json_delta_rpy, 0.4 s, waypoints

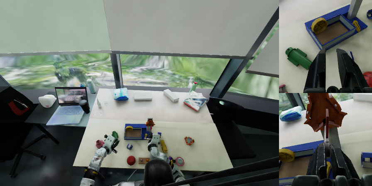R 363 7 147, 96 11 -24, 5 -97 -24, 6. L 290 235 159, 75 -44 -49, -50 -87 0, 12. Camera -73 66 1016, 70 4 -71, 6 -100 0

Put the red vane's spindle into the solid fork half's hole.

{"right": {"position": {"x": 4.5, "y": 0.1, "z": 1.7}, "rotation": {"roll": 0.0, "pitch": -0.6, "yaw": 0.5}, "grip": 0.00}, "left": {"position": {"x": -0.1, "y": -0.3, "z": -0.2}, "grip": 0.16}}
